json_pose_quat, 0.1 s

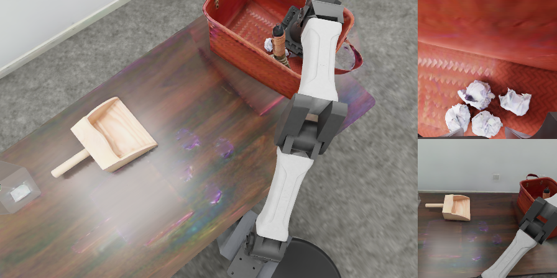R 516 225 45, 38 24 -89, 11 -97 -21, 57. Camera 13 162 757, 21 13 -97, 55 -84 0
{"arm": {"position": [0.516, 0.225, 0.045], "rotation": [0.117, -0.973, -0.033, -0.197], "gripper": 0.057}}

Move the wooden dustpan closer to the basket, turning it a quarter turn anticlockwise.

{"arm": {"position": [0.515, 0.225, 0.049], "rotation": [0.117, -0.973, -0.032, -0.195]}}
